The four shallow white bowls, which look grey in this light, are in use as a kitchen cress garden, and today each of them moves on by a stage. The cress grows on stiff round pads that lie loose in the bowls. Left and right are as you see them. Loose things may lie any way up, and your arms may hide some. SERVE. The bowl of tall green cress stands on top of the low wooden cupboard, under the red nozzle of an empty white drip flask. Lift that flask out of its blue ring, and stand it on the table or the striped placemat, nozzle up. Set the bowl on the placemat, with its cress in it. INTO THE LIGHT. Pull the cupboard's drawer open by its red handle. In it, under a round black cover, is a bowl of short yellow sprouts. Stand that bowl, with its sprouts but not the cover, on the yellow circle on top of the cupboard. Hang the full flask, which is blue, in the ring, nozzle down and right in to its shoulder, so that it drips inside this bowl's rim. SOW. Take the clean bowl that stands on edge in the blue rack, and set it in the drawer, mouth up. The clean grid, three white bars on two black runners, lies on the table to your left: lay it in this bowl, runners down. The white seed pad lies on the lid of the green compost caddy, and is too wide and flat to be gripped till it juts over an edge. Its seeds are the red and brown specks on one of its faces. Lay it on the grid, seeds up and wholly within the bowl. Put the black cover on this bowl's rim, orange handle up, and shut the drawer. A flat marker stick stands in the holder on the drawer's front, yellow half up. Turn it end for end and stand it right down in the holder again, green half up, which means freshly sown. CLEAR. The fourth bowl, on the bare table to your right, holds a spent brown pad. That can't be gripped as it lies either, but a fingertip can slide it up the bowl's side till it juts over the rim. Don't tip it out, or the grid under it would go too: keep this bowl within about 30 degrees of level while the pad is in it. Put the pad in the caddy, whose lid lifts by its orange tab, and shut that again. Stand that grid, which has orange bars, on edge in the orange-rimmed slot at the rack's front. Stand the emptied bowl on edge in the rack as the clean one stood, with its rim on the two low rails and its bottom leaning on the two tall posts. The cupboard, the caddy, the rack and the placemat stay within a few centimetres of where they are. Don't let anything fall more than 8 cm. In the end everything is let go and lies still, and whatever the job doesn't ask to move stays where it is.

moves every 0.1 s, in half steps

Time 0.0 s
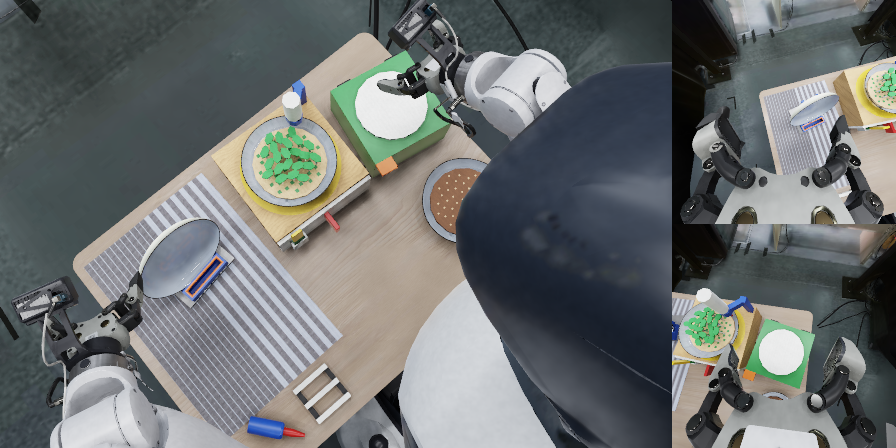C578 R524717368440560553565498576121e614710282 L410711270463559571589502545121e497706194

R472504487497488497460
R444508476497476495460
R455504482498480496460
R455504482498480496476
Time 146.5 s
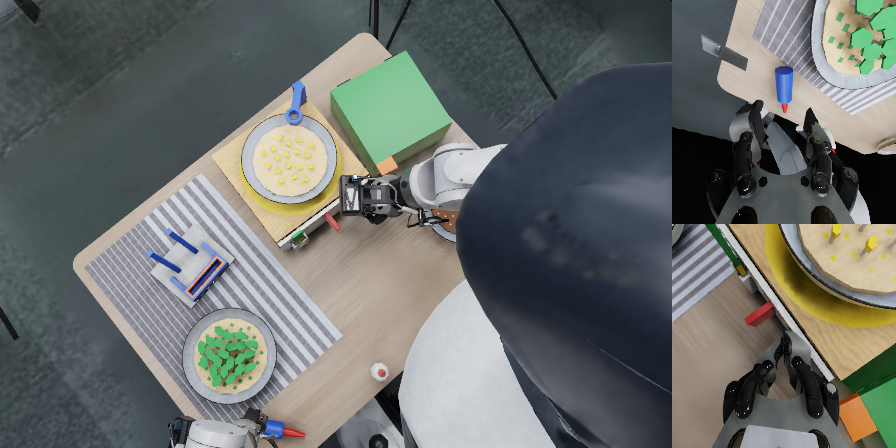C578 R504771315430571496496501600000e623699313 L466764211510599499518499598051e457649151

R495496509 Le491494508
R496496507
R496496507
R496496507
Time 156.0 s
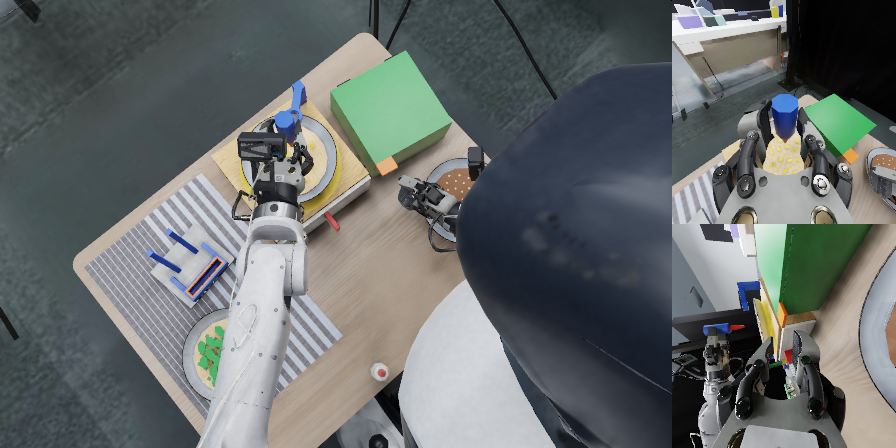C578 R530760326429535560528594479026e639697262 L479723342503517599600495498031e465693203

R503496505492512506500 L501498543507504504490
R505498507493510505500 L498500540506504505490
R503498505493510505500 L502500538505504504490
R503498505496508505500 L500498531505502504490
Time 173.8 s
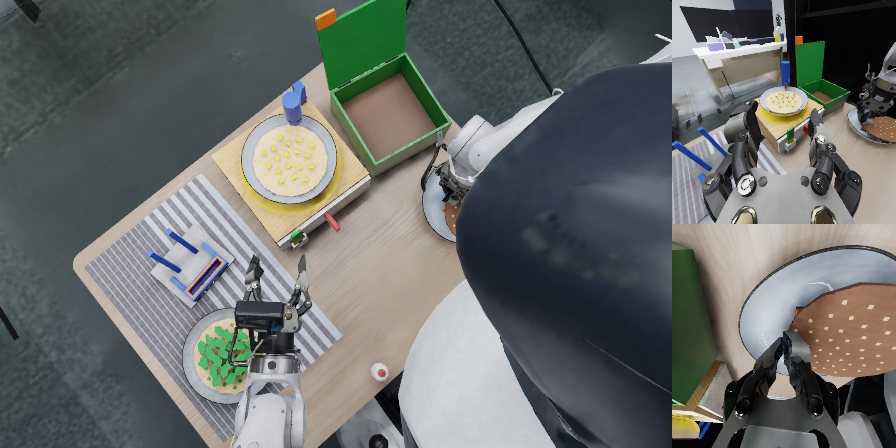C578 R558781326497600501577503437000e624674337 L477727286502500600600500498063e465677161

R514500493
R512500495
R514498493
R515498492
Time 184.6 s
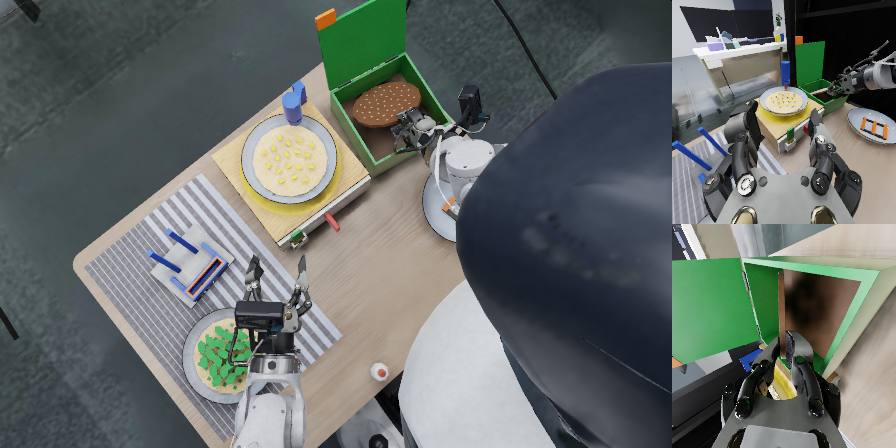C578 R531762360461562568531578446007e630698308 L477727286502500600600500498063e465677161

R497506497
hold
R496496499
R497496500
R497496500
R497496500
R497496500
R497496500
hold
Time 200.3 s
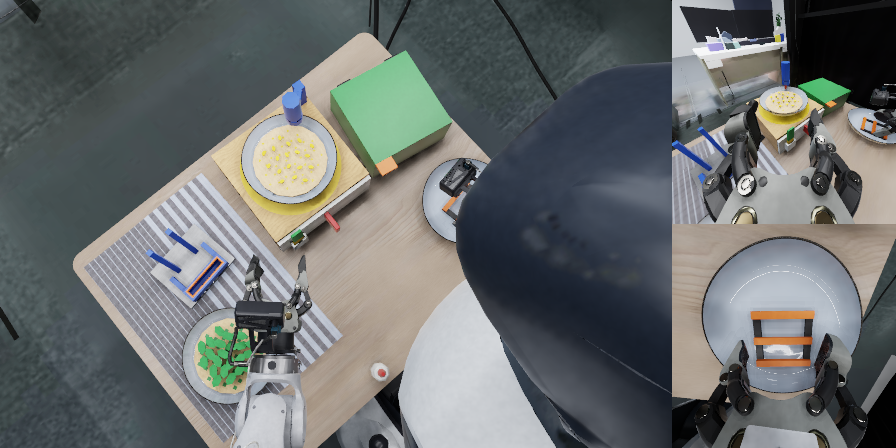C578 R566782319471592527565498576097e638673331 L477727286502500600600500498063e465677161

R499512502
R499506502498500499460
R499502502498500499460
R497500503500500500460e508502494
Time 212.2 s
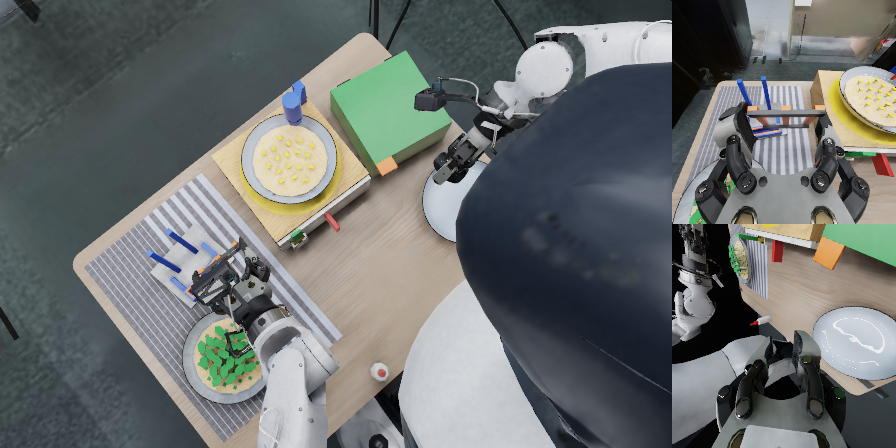C578 R543740320445567451542574553028e643656334 L448744288440533573576496565084e482694168

R580532508500522487500 L447520481487480494490
R554520504499514492500 L464508493493488496490
R553518503501514493500 L473514495494492498490
R560522507502518491500 L470524492493490496490e524516512
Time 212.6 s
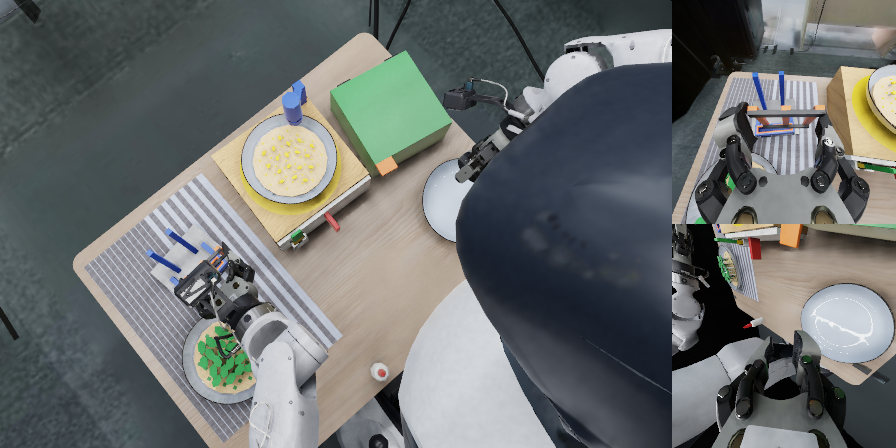C578 R556745323443571460554570547027e650649330 L439748285434541563569499573084e482695170

R579530507500520487500 L464530490491486495490e530520517
R553518503499512492500 L477520491494490498490
R550522503499512492500 L485520493497496500490
R557528507502518491500 L487526497497496500490
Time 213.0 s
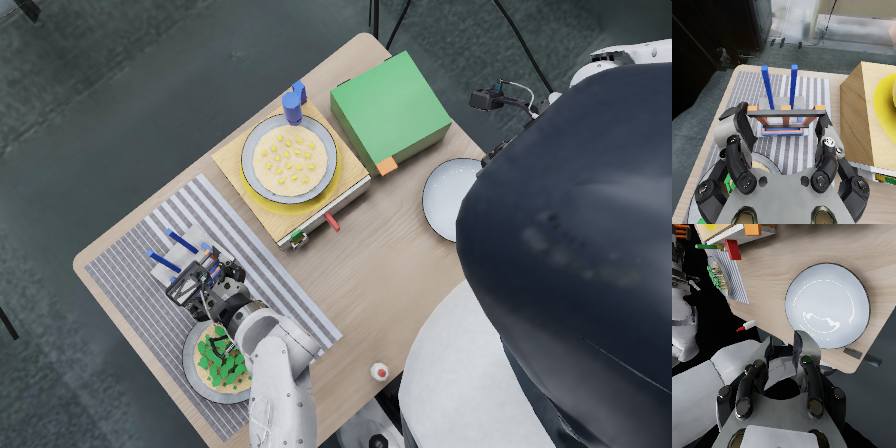C578 R566750325443575466562566541027e653644328 L435753283431544558564500576084e486697172

R573536507502520488500 L484532497496494499490e523516517
R550524503499512492500 L489518501e524514512
R546530505499512492500 L494518498
R551540512501514493500 L498524496
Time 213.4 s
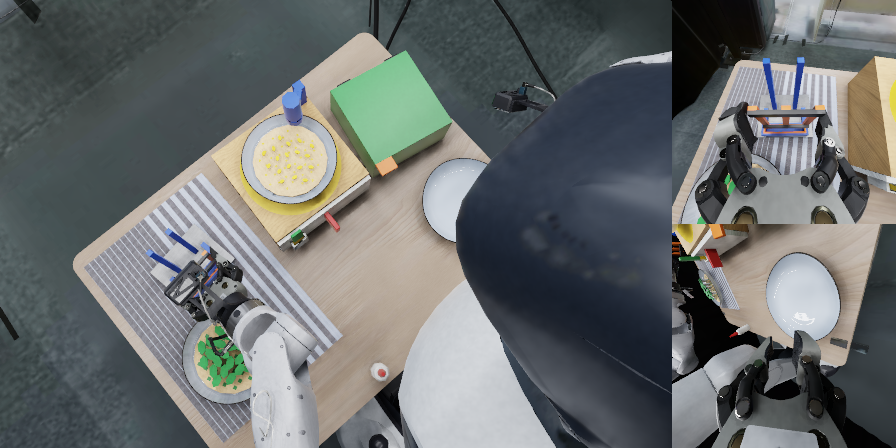C578 R576756326443578473569563535027e654642326 L434757283430545556563501578084e489699175

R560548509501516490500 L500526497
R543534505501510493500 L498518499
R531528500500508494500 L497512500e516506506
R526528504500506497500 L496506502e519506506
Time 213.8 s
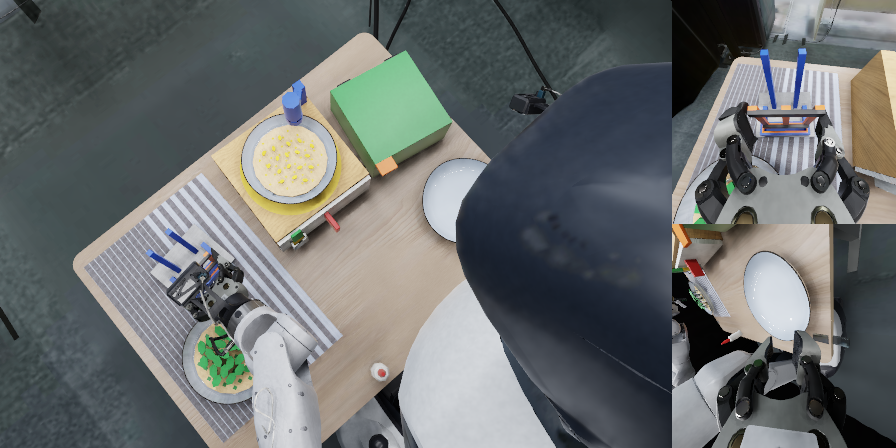C578 R583762328445580478574560530027e654642326 L433760283430545556563501578084e491700176

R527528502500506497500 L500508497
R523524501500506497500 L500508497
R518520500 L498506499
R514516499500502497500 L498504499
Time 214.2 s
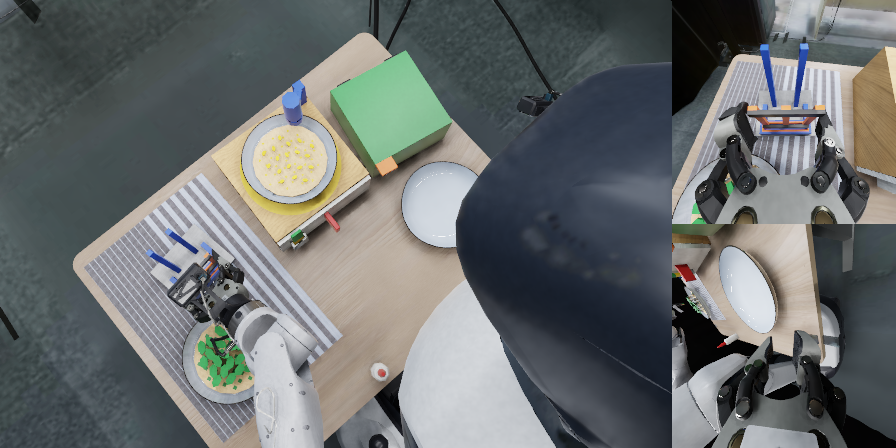C578 R588767329445581480576559528027e654644327 L433761283430546555563501578084e492701176

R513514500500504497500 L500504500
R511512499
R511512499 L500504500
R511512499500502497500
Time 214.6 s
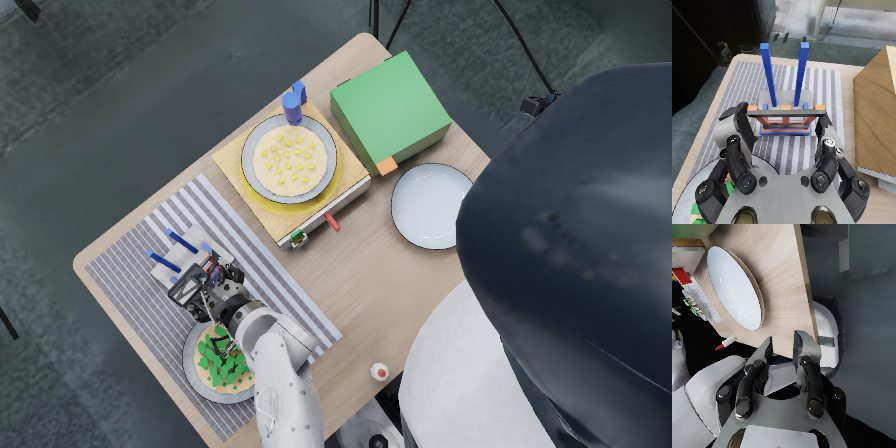C578 R589769330445582481577558526027e654645327 L433762283430546555563501578084e492701176

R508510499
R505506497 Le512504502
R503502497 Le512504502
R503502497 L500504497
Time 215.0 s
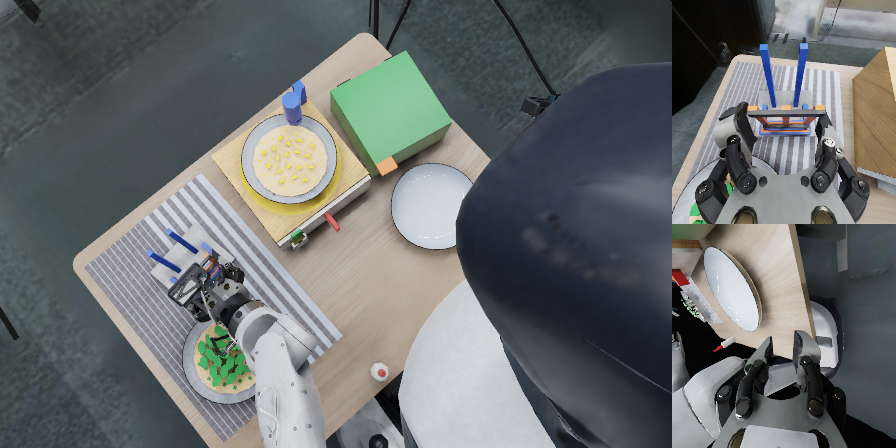C578 R590770330446582482578557526027e653645327 L433762283430545556563501578084e494701176

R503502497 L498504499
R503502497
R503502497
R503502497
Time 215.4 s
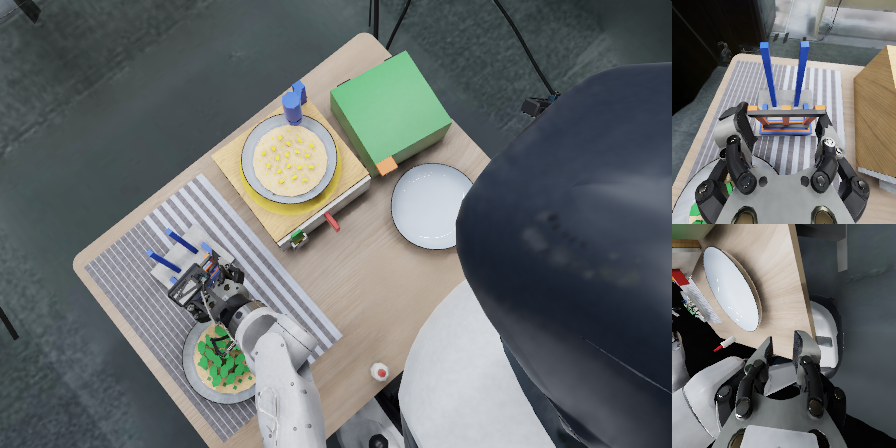C578 R590770330446582482578557526027e653645327 L433762283430546555563501578084e494701177

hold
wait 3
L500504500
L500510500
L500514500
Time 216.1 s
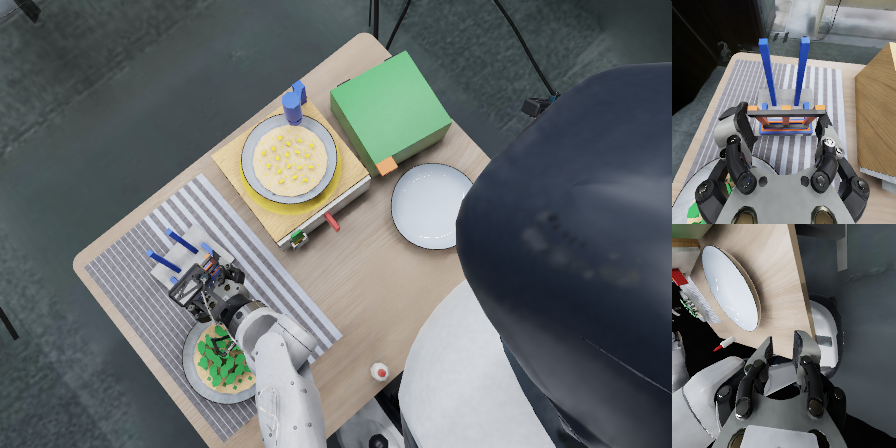C578 R590770330446582482578557526027e653645327 L433764283430546556563501578084e494702177

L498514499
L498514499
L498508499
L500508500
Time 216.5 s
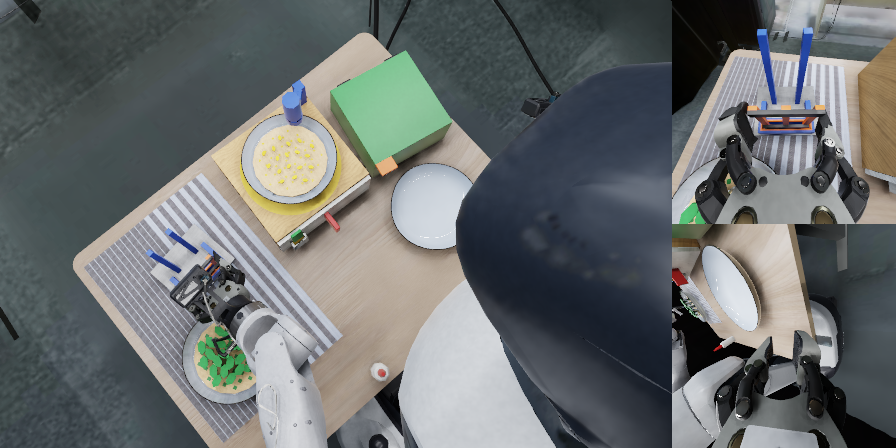C578 R590770330446582482578557526027e653645327 L433766283430546556563501578084e495702178

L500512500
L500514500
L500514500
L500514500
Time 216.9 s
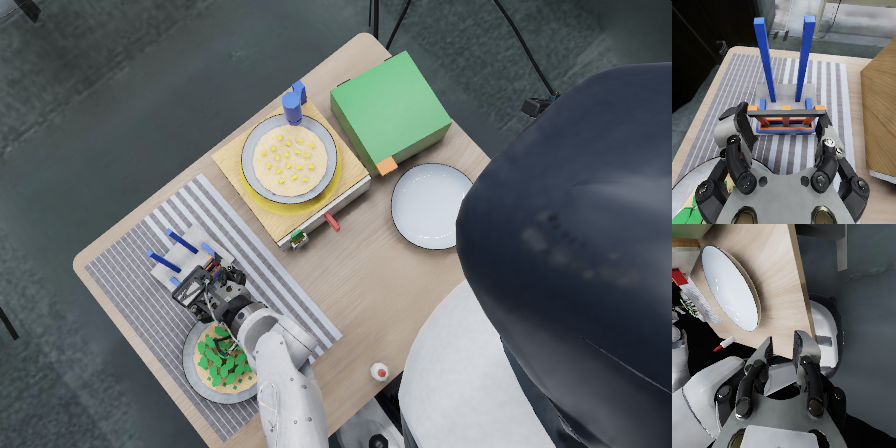C578 R590770330446582482578557526027e653645327 L433769283430545556563501578084e495702179

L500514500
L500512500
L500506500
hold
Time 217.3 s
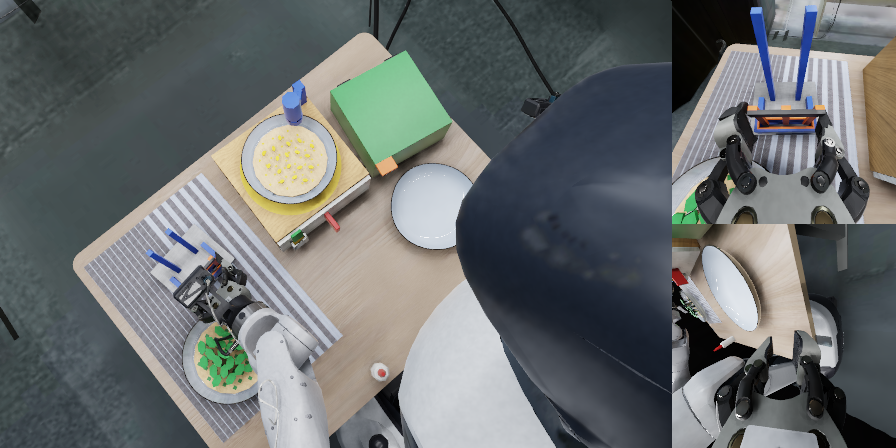C578 R590770330446582482578557526027e653645327 L433770283430545556563501578084e496703180

hold
hold
R470500495 L500502500501498498517
R441500489 L500502500501498498517
R415494488 L500502500500500500514
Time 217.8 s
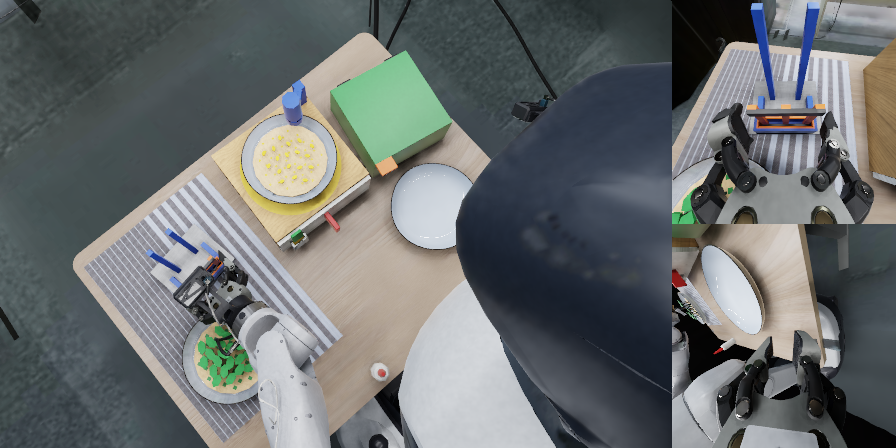C578 R584771328447583481579556525027e652647328 L433771283430546555562500578097e496703180

R440494493
R446506493 L514480486
R448518493 L527464478
R453512494 L527474481
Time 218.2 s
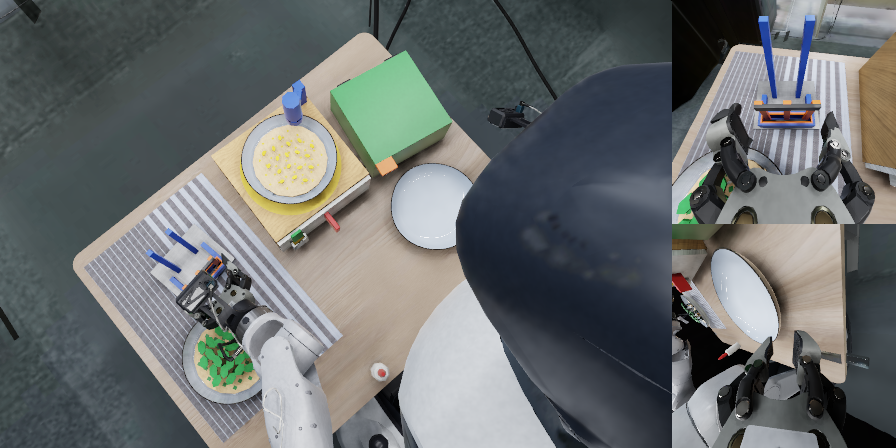C578 R574773326447583481578556526027e650653329 L436767281430545555562501578099e497702176

R467518498 L520484488
R476524500 L515486489
R479526497 L513488490
R484522494 L511490491
